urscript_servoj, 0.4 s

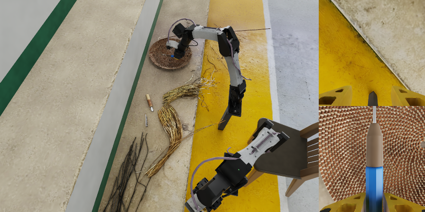R joints -31 121 97 -49 -9 -29, 421 -449 81, 33 -1 -94, 0 -100 1, 14. L joints 52 72 79 -72 1 0, 171 447 243, 25 32 -91, 79 -62 0, 35. Camera 292 605 1153, 12 -51 -85, -97 -23 0
servoj([-0.5331, 2.1092, 1.6951, -0.8618, -0.1542, -0.5126]) # right
rq_move(217) # right
servoj([0.9053, 1.2637, 1.3755, -1.2634, 0.0092, 0.0012]) # left
rq_move(159) # left

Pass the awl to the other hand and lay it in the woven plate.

servoj([-0.5324, 2.1703, 1.6272, -0.7415, -0.1604, -0.5100]) # right
rq_move(255) # right
rq_move(158) # left
